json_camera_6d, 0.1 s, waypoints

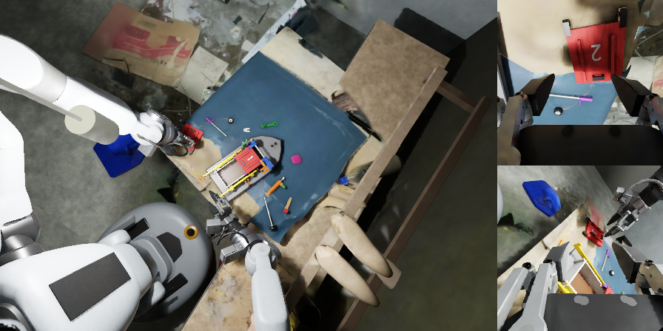R -138 118 919, -59 -57 58, 16 -78 -60, 56. L -248 -114 1052, 20 -2 98, -77 -62 15, 74. Camera 1087, 0 -13 -99
{"right": {"position": [-0.138, 0.118, 0.919], "rotation": [-0.790, 0.263, -0.553, 0.162, -0.782, -0.603], "gripper": 0.056}, "left": {"position": [-0.248, -0.114, 1.052], "rotation": [-0.601, 0.788, 0.133, -0.775, -0.615, 0.145], "gripper": 0.074}}

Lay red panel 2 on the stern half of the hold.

{"right": {"position": [-0.135, 0.123, 0.920], "rotation": [-0.794, 0.290, -0.535, 0.122, -0.786, -0.606], "gripper": 0.054}, "left": {"position": [-0.255, -0.110, 1.056], "rotation": [-0.572, 0.812, 0.115, -0.802, -0.584, 0.128], "gripper": 0.074}}
